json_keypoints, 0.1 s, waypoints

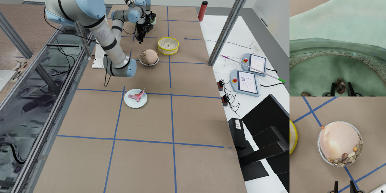R 322 8 211, 0 0 -100, -51 -86 0, 27. L 346 569 16, 0 0 -100, -35 -94 0, 28. Camera 422 -1139 995, -3 58 -82, 100 6 0
{"right": {"points": [322.3, 8.5, 331.2, 333.9, 28.5, 211.1, 310.0, -12.0, 211.2]}, "left": {"points": [345.6, 569.5, 136.3, 337.3, 546.8, 16.3, 354.0, 591.8, 16.3]}}

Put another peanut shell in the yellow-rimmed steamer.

{"right": {"points": [321.2, 8.3, 331.6, 333.4, 28.6, 211.6, 309.1, -12.3, 211.6]}, "left": {"points": [345.7, 569.4, 140.3, 342.0, 559.9, 20.3, 349.2, 578.7, 20.3]}}
